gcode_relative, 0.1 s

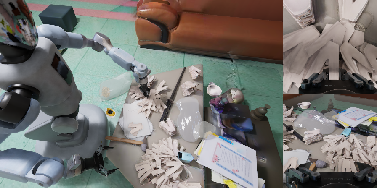R 304 -328 259, 79 22 -57, 26 -97 -2, 103. L 530 174 43, 15 -9 -98, 73 -66 17, 22. Camera 409 -527 1086, 6 57 -82, 99 -11 0

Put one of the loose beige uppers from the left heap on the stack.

T2 G91 G1 X-4.7 Y-2.3 Z0.4 A0.0 B0.0 C-0.8 S8.2
